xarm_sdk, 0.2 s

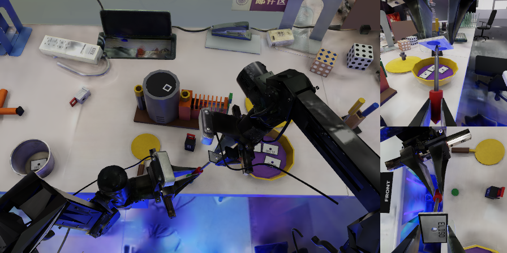R 269 -68 181, -20 53 -83, 98 4 -21, 29. L 252 -12 120, 30 -95 -5, -95 -30 -1, 15. Camera -11 8 840, 47 -2 -88, -2 -100 1
right.set_servo_cartesian([268.6, -68.2, 181.4, -165.8, -31.6, 84.6])
right.set_gripper_position(283)
left.set_servo_cartesian([252.3, -12.4, 120.2, -168.2, -87.0, -84.3])
left.set_gripper_position(141)

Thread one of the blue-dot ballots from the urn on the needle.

right.set_servo_cartesian([270.8, -66.7, 190.3, -167.4, -32.5, 85.1])
right.set_gripper_position(222)
left.set_servo_cartesian([252.3, -12.4, 120.0, -169.0, -87.0, -83.6])
left.set_gripper_position(0)
